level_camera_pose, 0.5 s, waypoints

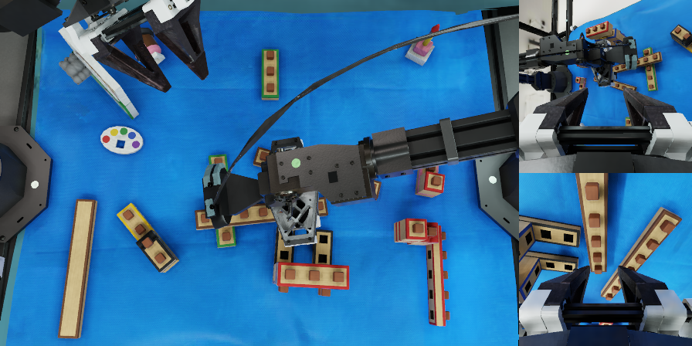R 72 708 125, 18 98 3, -12 -1 99, 40. L -84 444 215, 46 65 -60, -82 58 -1, 51. Camera 770, 1 97 23, 100 -1 0
R518677281518598503488499599040 L479611304546565440418558499051

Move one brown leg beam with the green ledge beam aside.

R518676281516599504487498599040 L479611304546565440418558499052
